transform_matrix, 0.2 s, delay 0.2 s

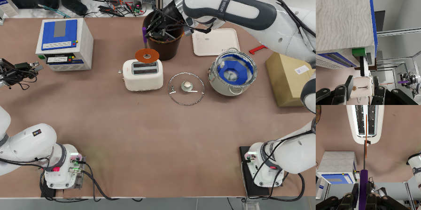R 470 61 421, -6 73 -68, -100 -9 -1, 16. L 481 681 165, 49 -87 -2, -6 -6 100, 36. Camera -94 17 1061, 35 0 -94, -1 -100 -1
right matrix: 0.065 -0.996 -0.059 0.470 -0.675 -0.088 0.733 0.061 -0.735 -0.007 -0.678 0.421; gripper: 0.016
left matrix: 0.870 -0.065 0.488 0.481 0.485 -0.057 -0.873 0.681 0.084 0.996 -0.018 0.165; gripper: 0.036

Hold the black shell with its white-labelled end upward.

right matrix: 0.065 -0.996 -0.059 0.470 -0.674 -0.088 0.733 0.061 -0.736 -0.008 -0.677 0.421; gripper: 0.000
left matrix: 0.872 0.000 0.490 0.496 0.490 0.006 -0.872 0.665 -0.003 1.000 0.005 0.161; gripper: 0.035
